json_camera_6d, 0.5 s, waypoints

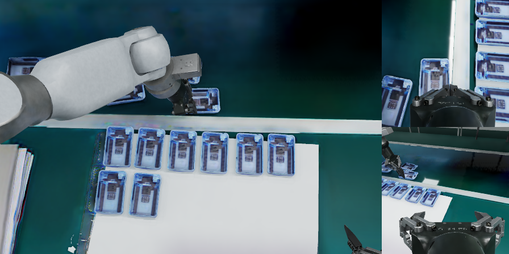R 338 172 833, -20 -52 83, 97 -23 9, 102. L 11 -38 1084, 34 32 88, 3 94 -35, 2. Camera 1020, 0 -35 -94
{"right": {"position": [0.338, 0.172, 0.833], "rotation": [-0.143, -0.824, -0.549, 0.968, -0.231, 0.095], "gripper": 0.102}, "left": {"position": [0.011, -0.038, 1.084], "rotation": [0.938, -0.149, -0.312, 0.032, 0.936, -0.351], "gripper": 0.002}}

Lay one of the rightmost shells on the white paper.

{"right": {"position": [0.338, 0.172, 0.833], "rotation": [-0.143, -0.824, -0.549, 0.968, -0.231, 0.095], "gripper": 0.102}, "left": {"position": [0.009, -0.046, 1.041], "rotation": [0.938, -0.150, -0.312, 0.033, 0.936, -0.350], "gripper": 0.000}}
